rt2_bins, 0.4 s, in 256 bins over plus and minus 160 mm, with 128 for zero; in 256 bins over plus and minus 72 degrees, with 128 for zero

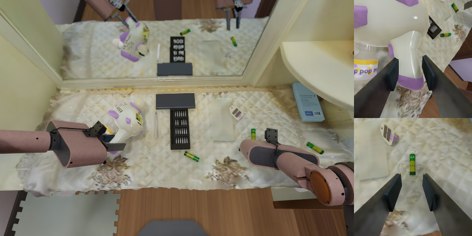R 473 -287 50, 49 -10 -87, -20 -98 0, 34. L 481 129 78, 23 -57 -79, -69 -67 28, 33. Camera 310 -45 591, 43 0 -90, -2 -100 -1

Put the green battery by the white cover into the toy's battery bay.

0 133 126 117 128 129 128 145 128 128 128 128 128 128 182
